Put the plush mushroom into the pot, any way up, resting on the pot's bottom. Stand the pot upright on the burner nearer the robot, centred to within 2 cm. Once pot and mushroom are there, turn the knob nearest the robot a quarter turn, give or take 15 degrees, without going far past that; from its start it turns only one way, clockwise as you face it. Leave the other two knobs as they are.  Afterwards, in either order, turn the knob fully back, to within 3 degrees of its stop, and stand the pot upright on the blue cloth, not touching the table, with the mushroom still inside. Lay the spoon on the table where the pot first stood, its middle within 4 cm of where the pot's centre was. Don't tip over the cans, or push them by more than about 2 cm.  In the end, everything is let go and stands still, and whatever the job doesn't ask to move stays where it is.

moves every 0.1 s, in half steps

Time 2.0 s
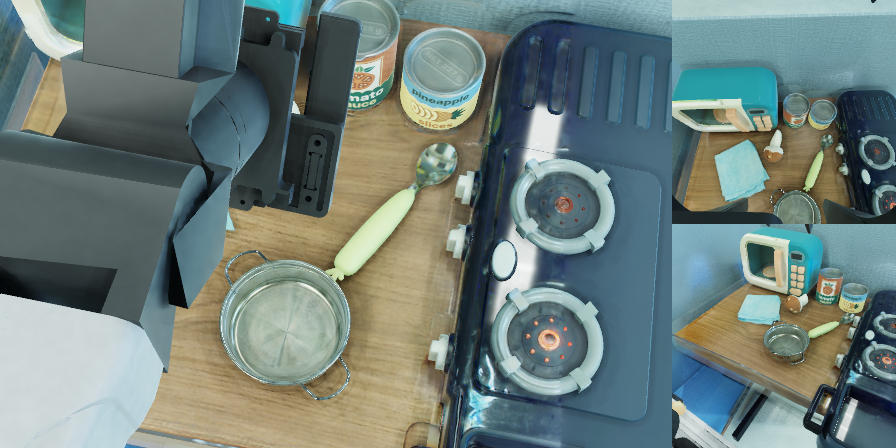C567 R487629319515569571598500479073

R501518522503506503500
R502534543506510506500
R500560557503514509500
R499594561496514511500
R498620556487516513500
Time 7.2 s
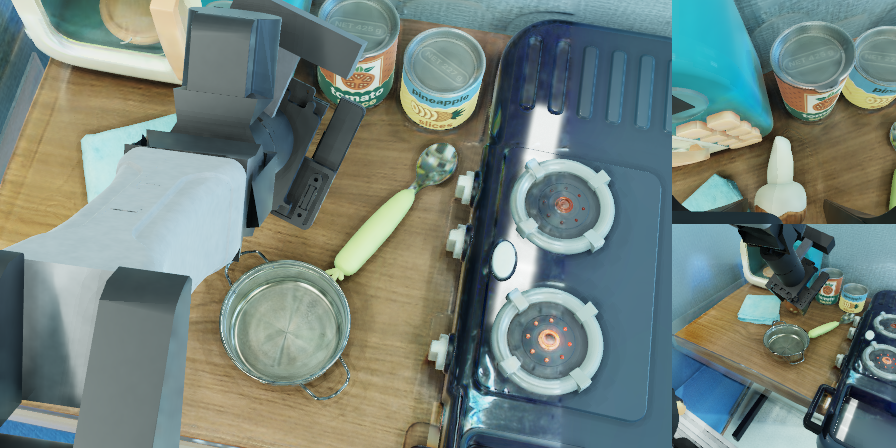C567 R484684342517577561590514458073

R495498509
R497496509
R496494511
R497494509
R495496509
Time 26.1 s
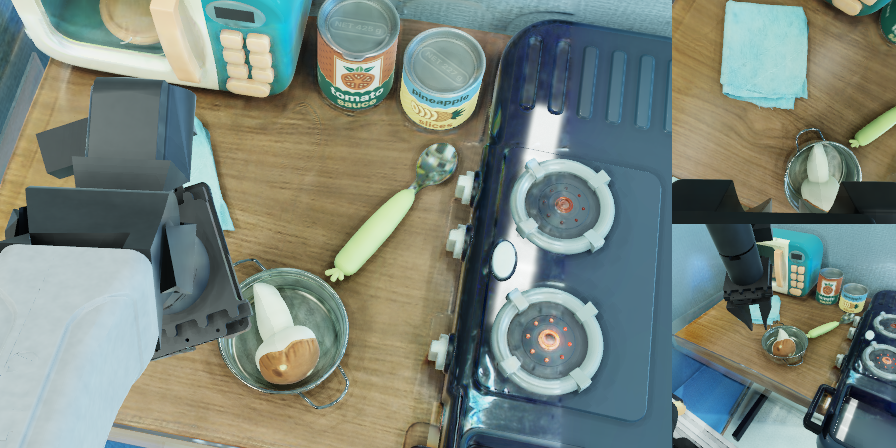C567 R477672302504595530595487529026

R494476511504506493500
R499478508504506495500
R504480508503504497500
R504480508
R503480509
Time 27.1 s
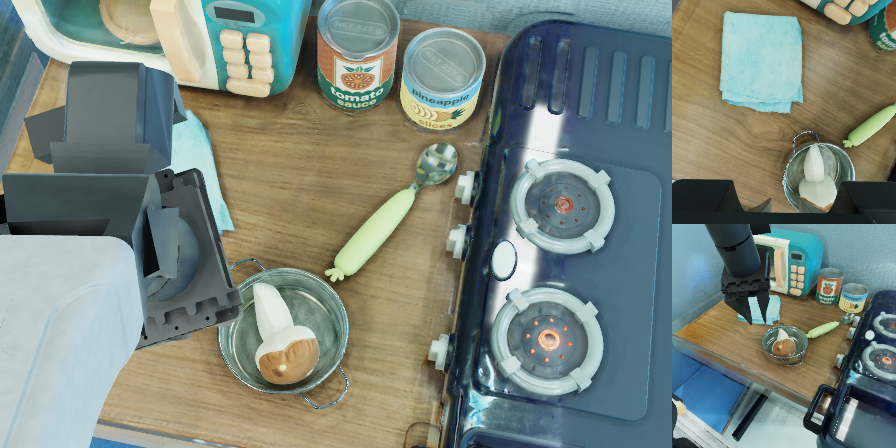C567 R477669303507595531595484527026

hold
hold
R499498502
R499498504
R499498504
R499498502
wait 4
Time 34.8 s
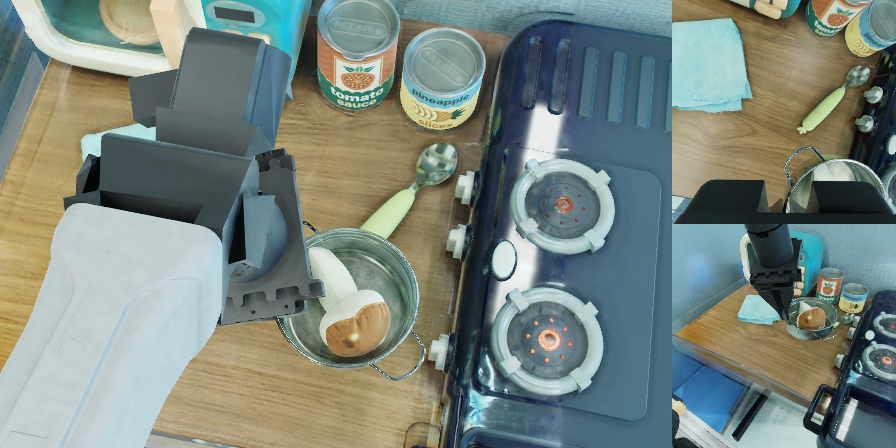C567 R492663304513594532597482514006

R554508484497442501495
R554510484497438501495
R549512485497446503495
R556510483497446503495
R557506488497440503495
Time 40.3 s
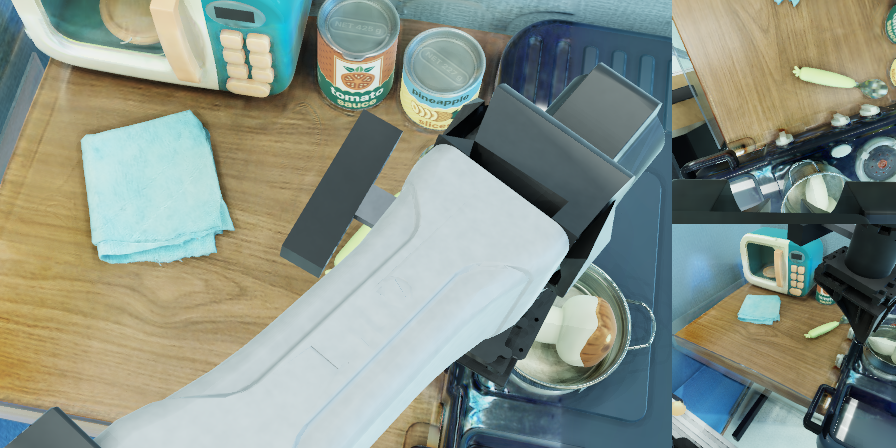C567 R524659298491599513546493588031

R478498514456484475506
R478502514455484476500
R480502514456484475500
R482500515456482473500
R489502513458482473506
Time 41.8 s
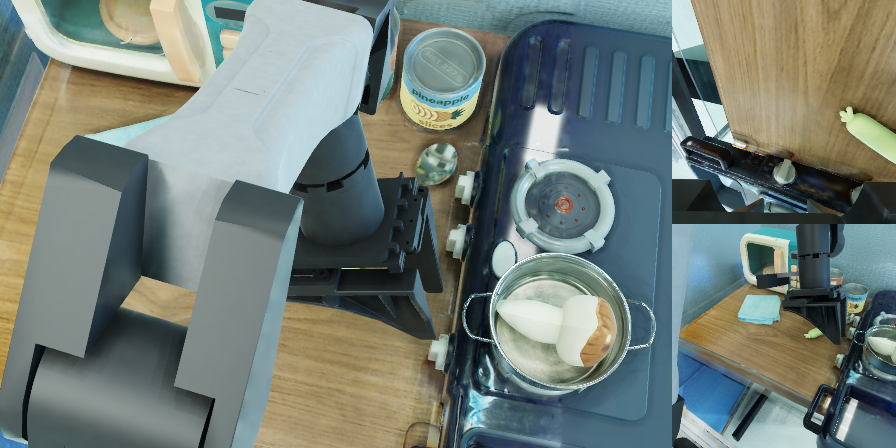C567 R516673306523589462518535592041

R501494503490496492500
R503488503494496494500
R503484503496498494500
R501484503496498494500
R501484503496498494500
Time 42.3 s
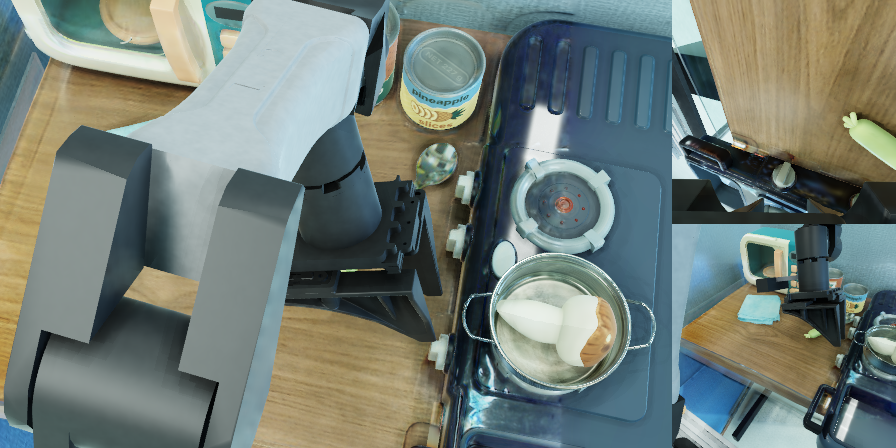C567 R517674306525588460517537591041

R501484503
R501486503
R500490500
R501496498
hold
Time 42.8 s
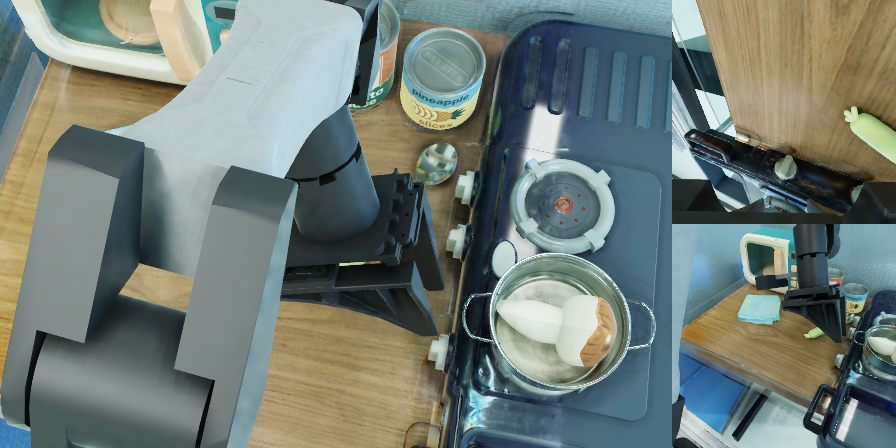C567 R517672306527587459517538591041

hold
hold
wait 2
R501514498493500502500
R501526492484500503500
R503534486476500502500
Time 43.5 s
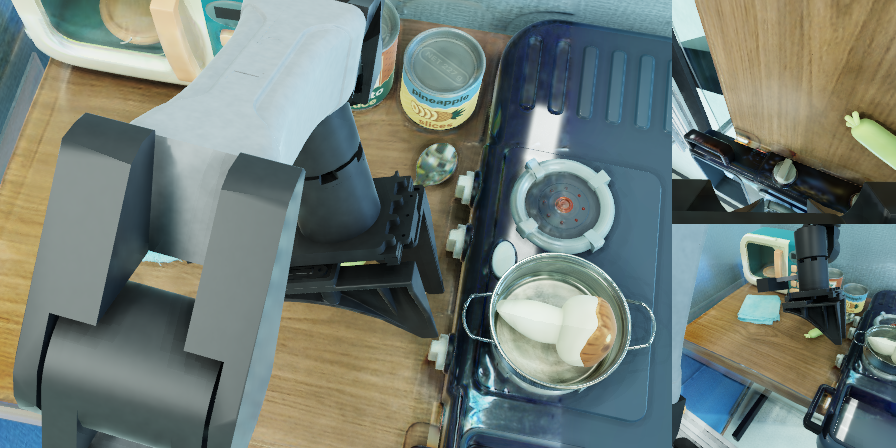C567 R517674306526585455517542589041

R504536480472498503500
R507528479476498502500
R506518481483500501500
R507508485491500501500
R508506488
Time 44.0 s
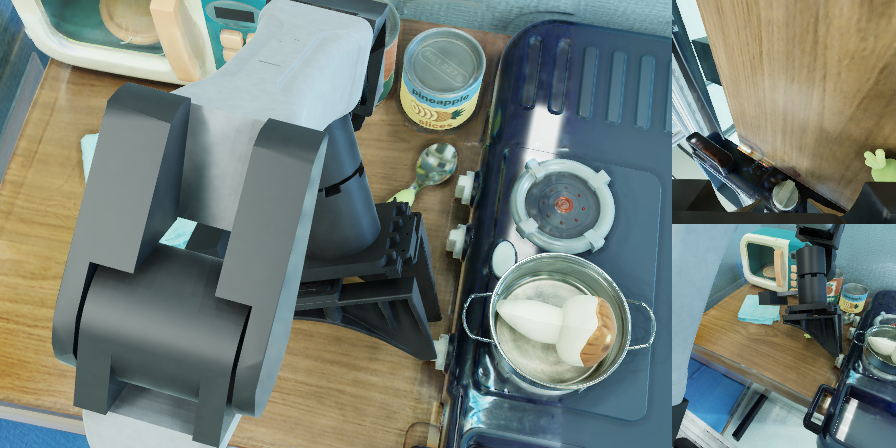C567 R517680304526579445515553583041

R508510488
R506512487
R507518485
R508522484
R508524484
R509524486
R510522489
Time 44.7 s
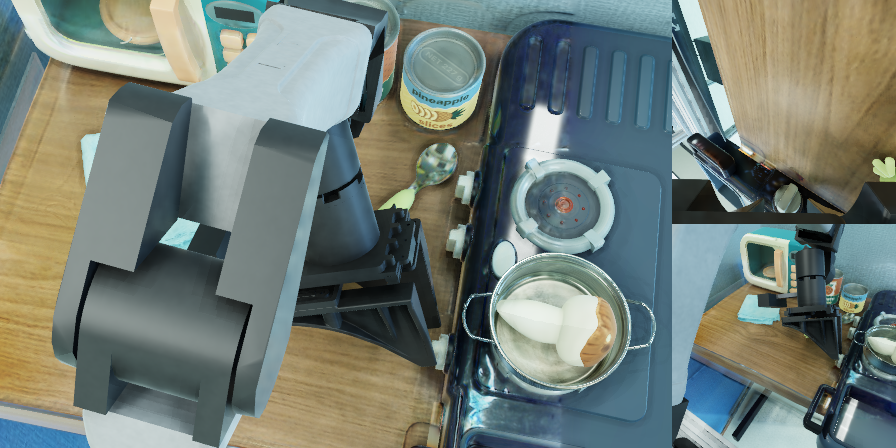C567 R517681303526579444515554583041

R510520491
R510518491
R510518491
R510518491
R509514492
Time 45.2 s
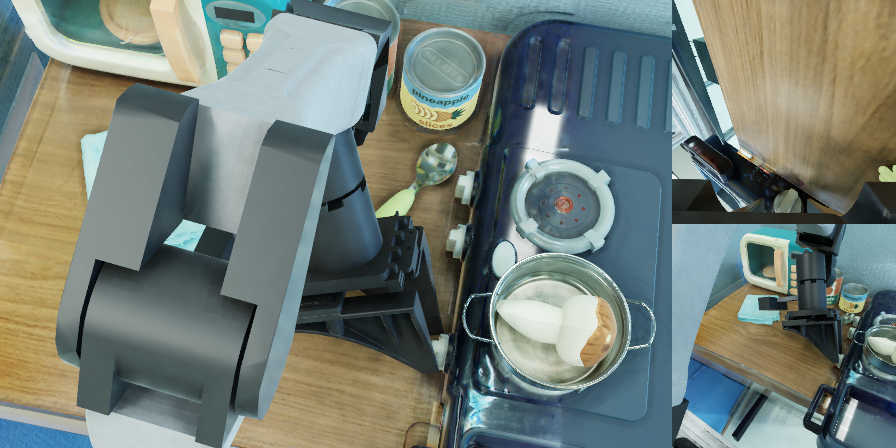C567 R518682302526579444516554583041

R505508497
R502506501
hold
hold
hold
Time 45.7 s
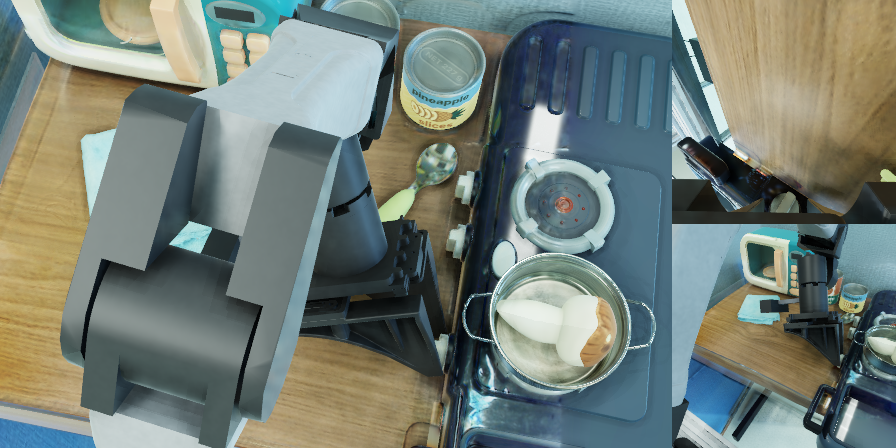C567 R518683302526579445515553583041

hold
R499498497498500499495
R498498499498500499495
R498498499498500499490
R498498499498500499490
R498498499500500500490
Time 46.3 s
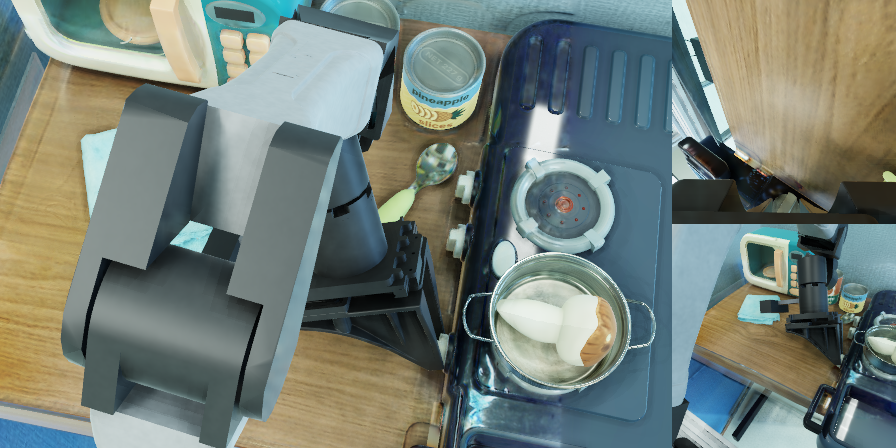C567 R518683301526579444515554583025

R500498500500500500490
R500498500500500500495
R500498500500500500495
R501502509511500498495
R502506518525500496505
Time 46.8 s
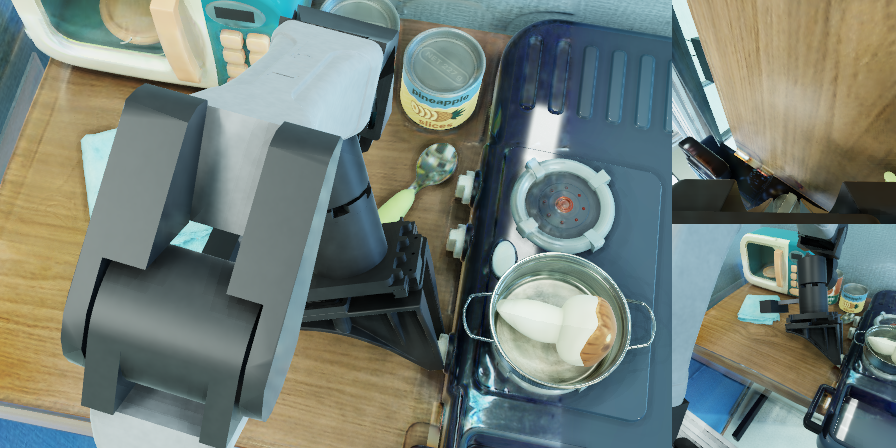C567 R518683301526579444515554583024

R503506522541500493500
R504506527556502491500
R503506528561502493500
R502504530563502494500
R504500531565502495500
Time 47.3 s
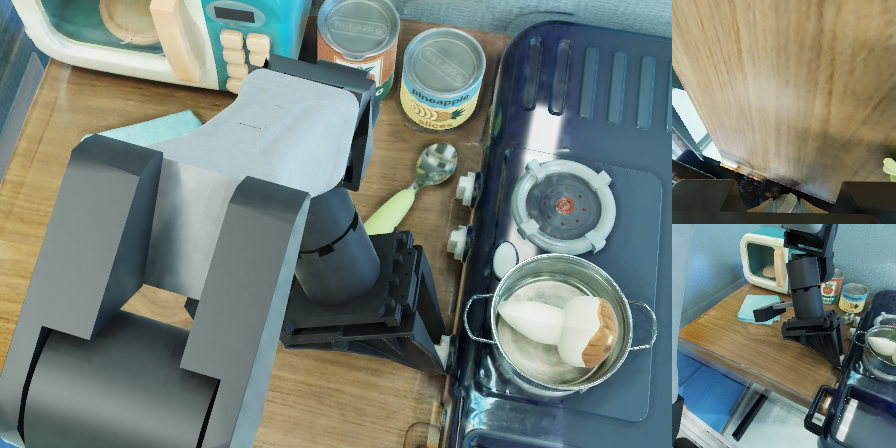C567 R519683301534588466517530594024

R504498533566502497500
R504496533566502497500
R504494531566500499500
R504490531566500499500
R504488531564498498500
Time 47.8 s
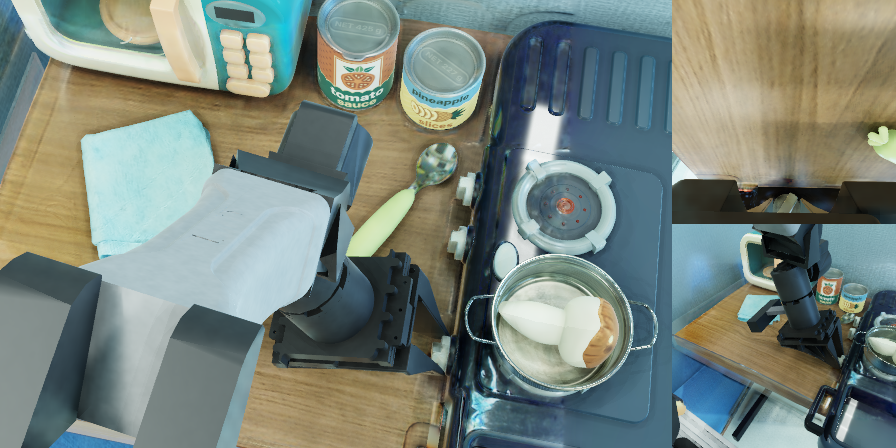C567 R519684302539592495518498598024

R504486533564498498500
R502484532565498496500
R504482533566498497500
R504480533567498495500
R504476533567496495500
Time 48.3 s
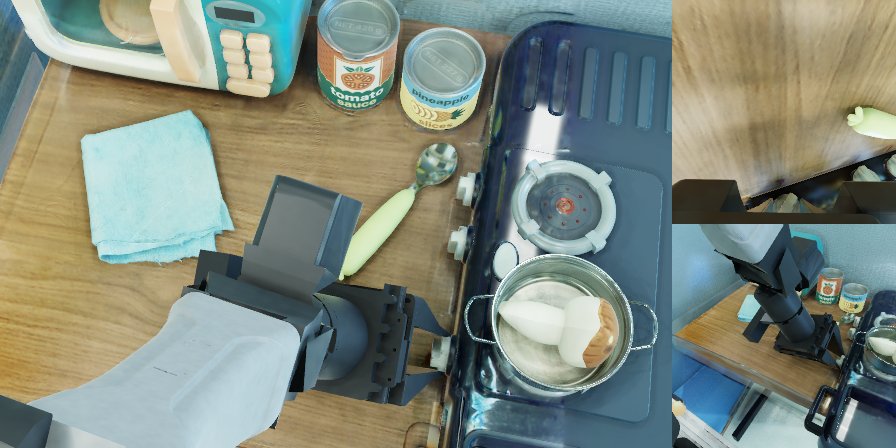C567 R519684302544586525516465592024

R504472533567496495500
R506468534568496493500
R506464534568496493500
R504464531566496493500
R504466527566496493500
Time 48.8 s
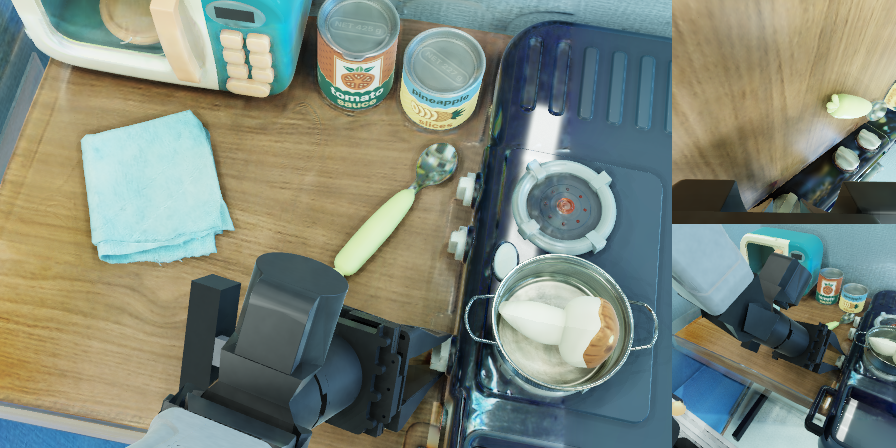C567 R519683302548572550513437577024

R503472522551496494500
R501476522537496498500
R500482519525496500500
R500486513518498502500
R499492510516498501500
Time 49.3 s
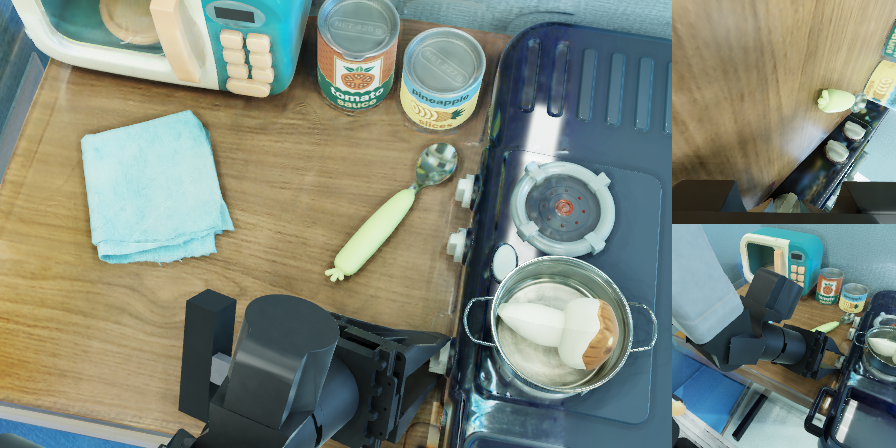C567 R519683302549564559511428568024

R498494506514498503500
R500494506514498503500
R497494508509498503500
R497494508509498505500
R498494506507498504500
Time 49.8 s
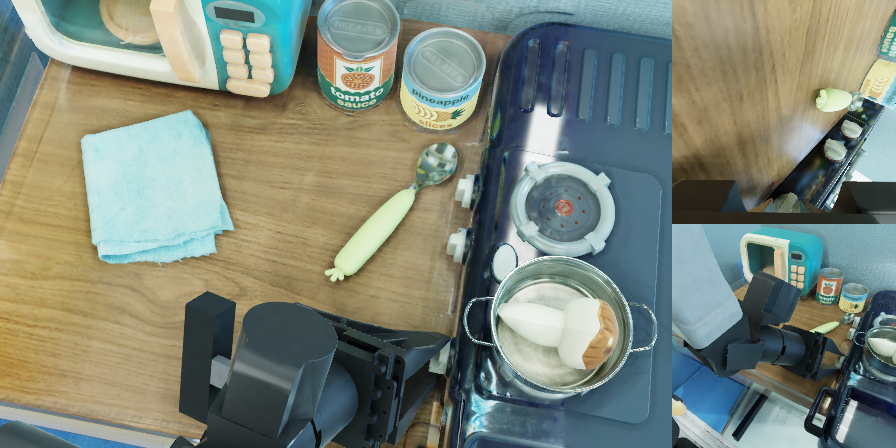C567 R519683302549562561511426566024

R497494508507498504500
R498494506507498504500
R498494506507498504500
R498496506507498504500
R498496506506498502500
R498496506
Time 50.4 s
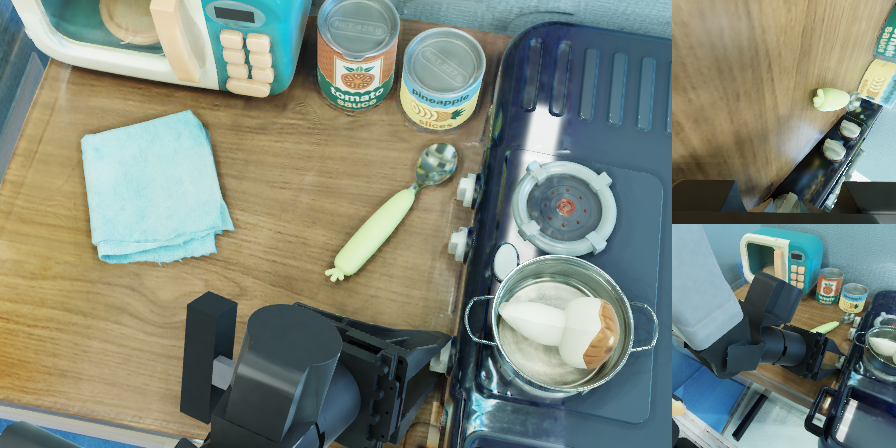C567 R519683302548562562512425565024

R498496506
R499496504
R499496504
R499496504
R499496504
R499496504
R499496504
R499496502
R499496502
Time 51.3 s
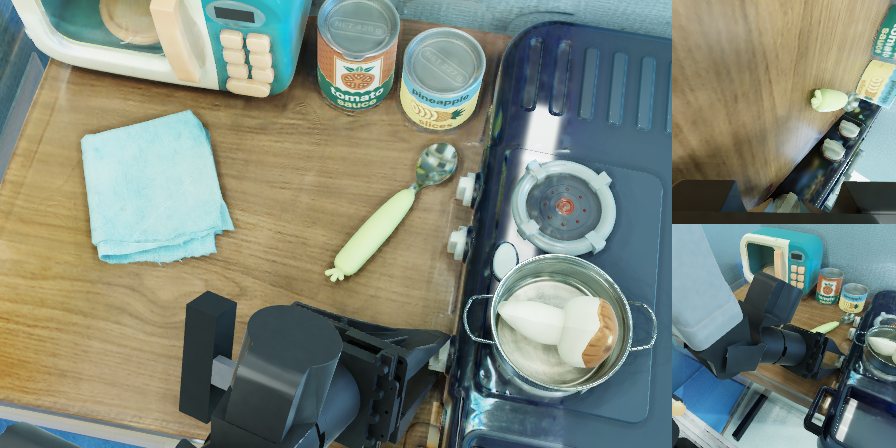C567 R519683303548561563512425565024

R499496502
hold
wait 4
R500510487484502503500
R496524475468502506500
R494524473454502510500
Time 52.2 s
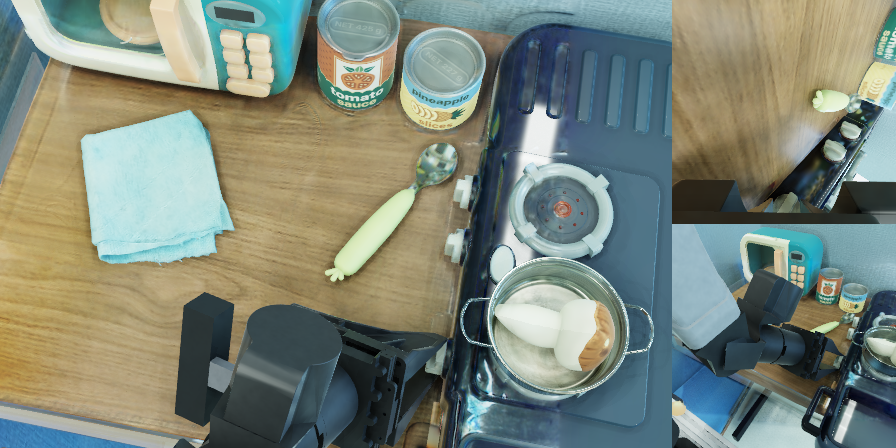C567 R518683302546564561513427567024

R496524473444502511500
R496520473437502511500
R496516473435502510500
R497514472434500509500
R497512472434500507500
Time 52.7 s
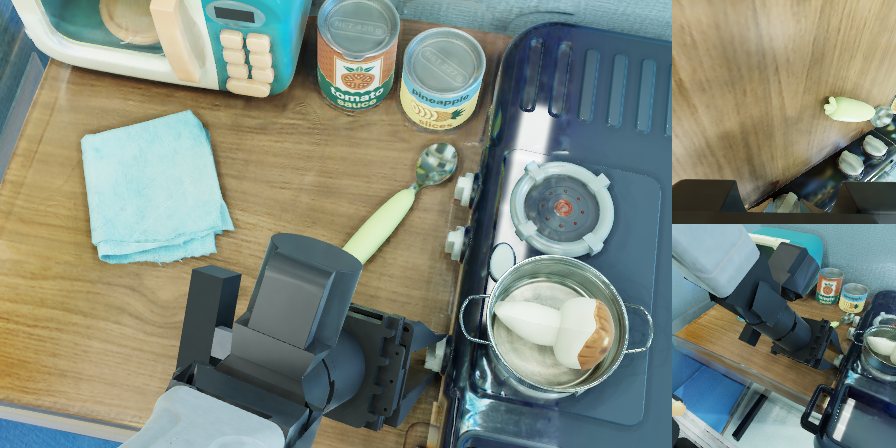C567 R518683302541581542518448584024

R499510472432500507500
R499510472431498504500
R501508471433498505500
R501504471433498505500
R501502473433498505500
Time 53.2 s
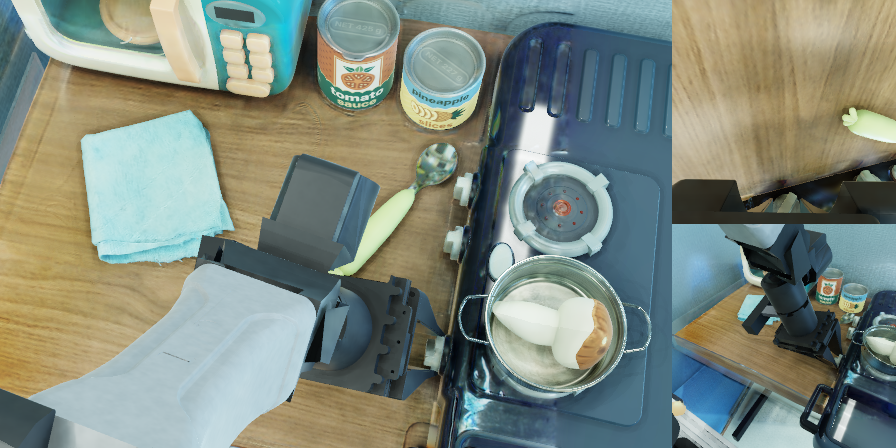C567 R518683302535593514520478595024

R501500473434498503500
R501498473434496503500
R503494473434496503500
R503494472434496503500
R503492473434494503500
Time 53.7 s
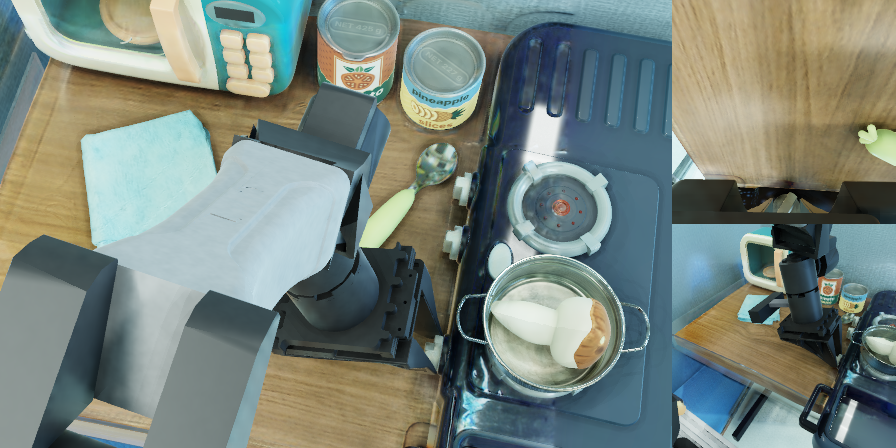C567 R517683302529595485521509597024

R503490473434494503500
R505488474433494505500
R504488476433492505500
R505488479433492505500
R506488481437490504500
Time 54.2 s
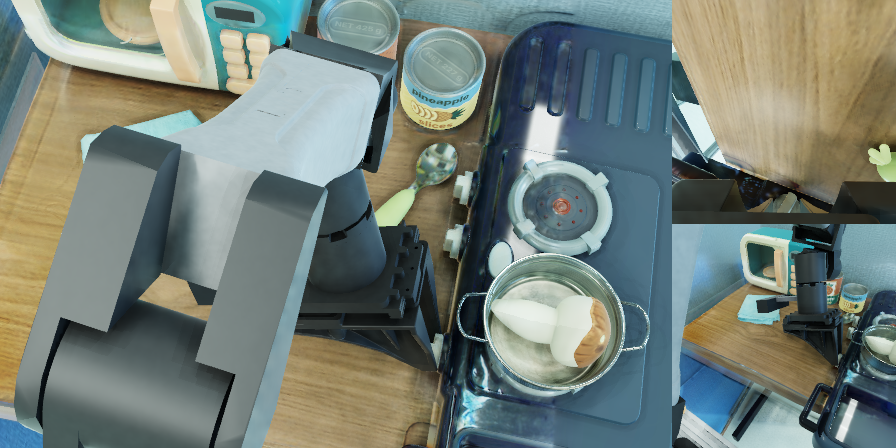C567 R517683302523588458520538590024

R506488483440490503500
R507490485449490502500
R508492488453488501500
R508494490460488501500
R509494492462488500500
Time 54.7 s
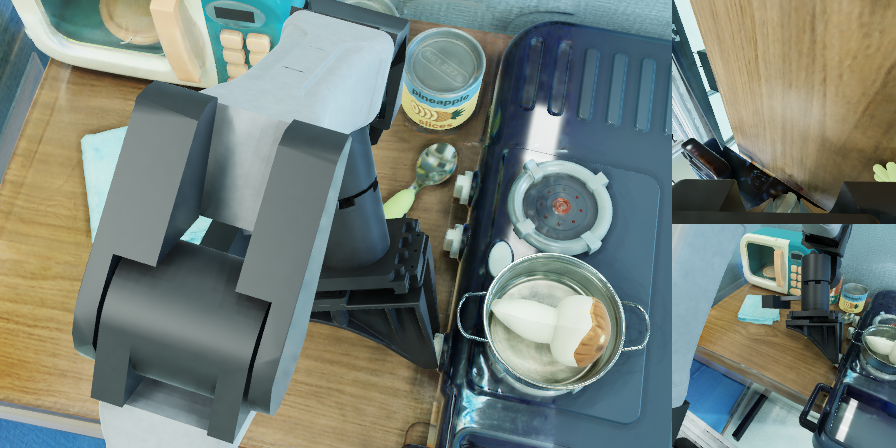C567 R517683302520579442518555582024

R508496494466488499500
R509500492468488500500
R508500488471488499500
R508500488473488499500
R508500488475488500500
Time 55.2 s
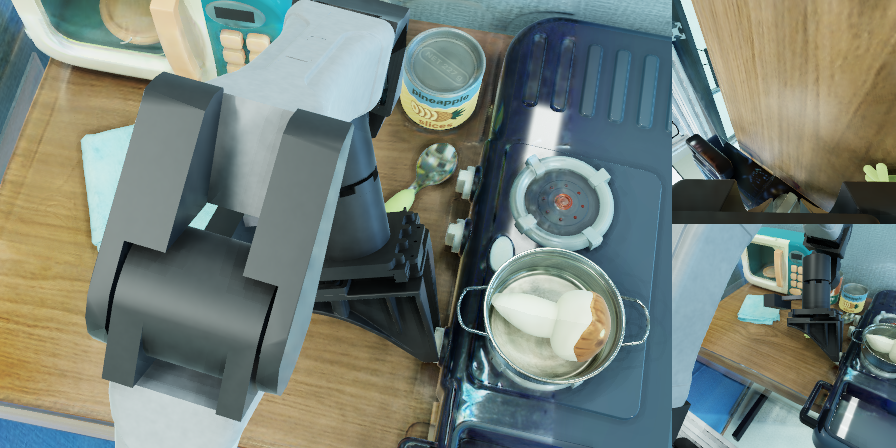C567 R517683303520577439518558579024

R508500488477488501500
R508500488477488499500
R508500488477488499500
R508500488479490499500
R508498488485494501500
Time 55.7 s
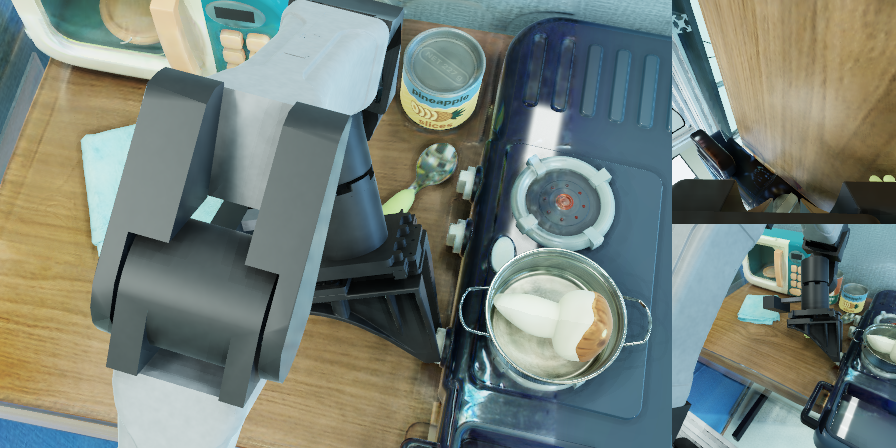C567 R518683302523572435516563576024

R506500489489496502500
R501498492493496502500
R498500493495498503500
R498500493
R498500493
R497500495
R497500495
R497498495
R497498495
R497498495
R497498495
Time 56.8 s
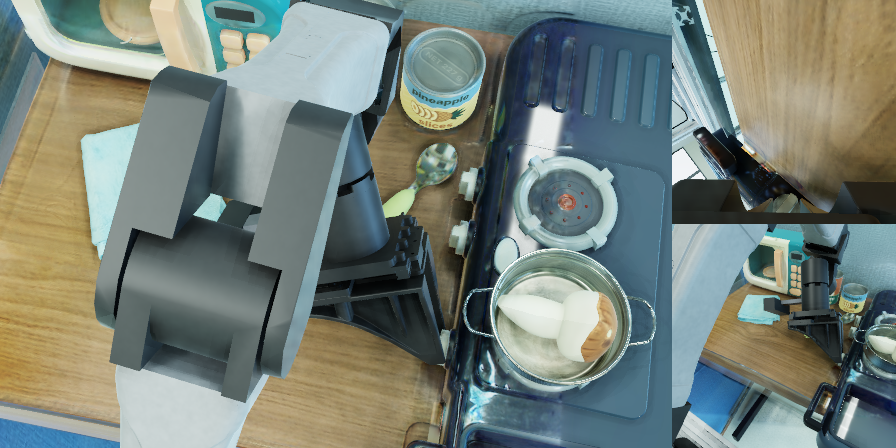C567 R519683302525571434515565575024

R497498495
R497498497
R499498497
R499498497499500502518
R499498497499500502518
R499498497500502500513
hold
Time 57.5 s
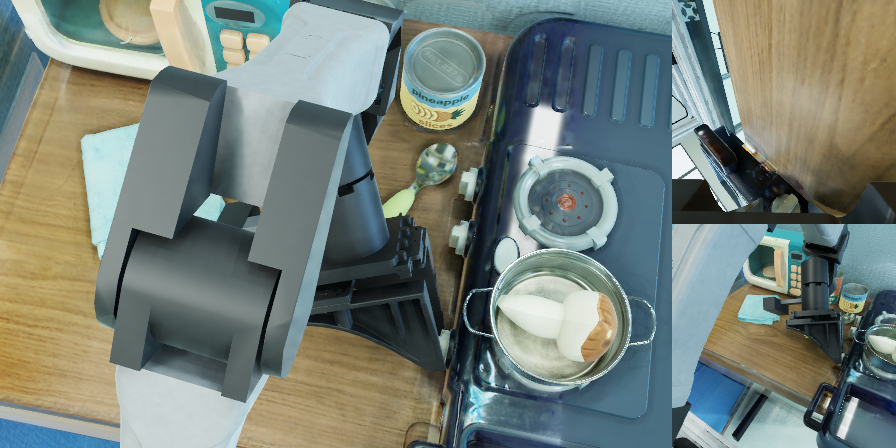C567 R519683302524570433511566574043

R499498497501506496500
R499500497501506496500
R497496503503504497500
R495494509505504497500
R490488516507504498500
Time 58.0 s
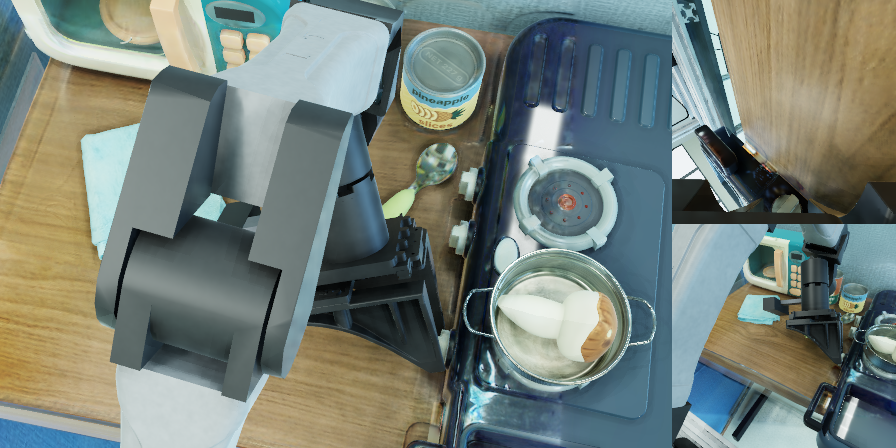C567 R519683302524570433513566574043

R489482521511504498500
R486472529520504496500
R484460535527502496500
R480436533534502494500
R478412533542502493500
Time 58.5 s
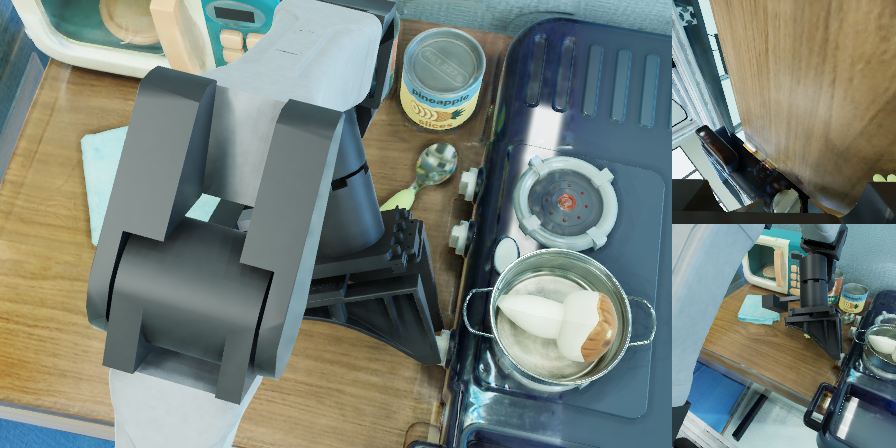C567 R518680303526573436514563577043

R478388528551504492500
R477380520553504494500
R482406509549510504500
R487436500544516515500
R496464492540524526500
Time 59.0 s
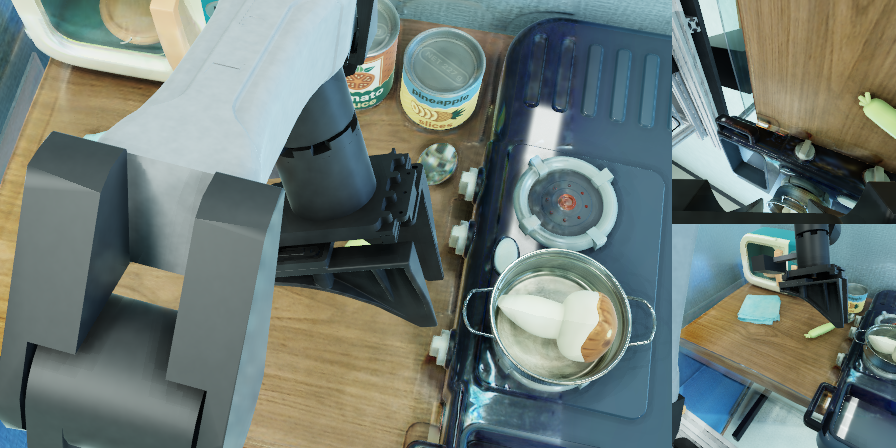C567 R516663305524586454518542589043

R508476488540528532500
R518478489545528530495
R518474498552526526495
R515472507559522520500
R517476518564520515500
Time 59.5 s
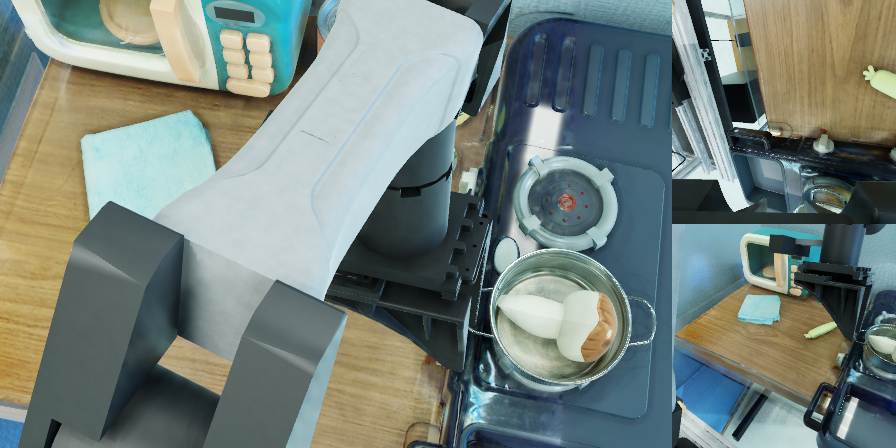C567 R520660296500593464530534589036

R523480527570520511496
R532482538575520508500
R537480546579520503495
R542478550580520502500
R543474553580520500500
